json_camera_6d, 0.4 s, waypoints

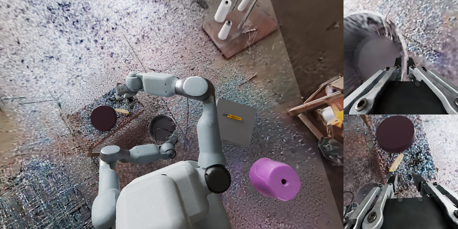R -309 -89 1104, -42 27 87, -39 -92 10, 42. L 19 159 1354, 15 -26 95, 86 51 0, 9. Camera 1418, 0 -20 -98
{"right": {"position": [-0.309, -0.089, 1.104], "rotation": [-0.821, 0.297, -0.488, -0.391, -0.915, 0.100], "gripper": 0.042}, "left": {"position": [0.019, 0.159, 1.354], "rotation": [0.482, -0.823, -0.299, 0.863, 0.505, 0.001], "gripper": 0.009}}

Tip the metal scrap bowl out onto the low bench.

{"right": {"position": [-0.324, -0.072, 1.117], "rotation": [-0.857, 0.128, -0.499, -0.218, -0.968, 0.126], "gripper": 0.042}, "left": {"position": [0.019, 0.159, 1.354], "rotation": [0.483, -0.823, -0.299, 0.863, 0.505, 0.001], "gripper": 0.032}}
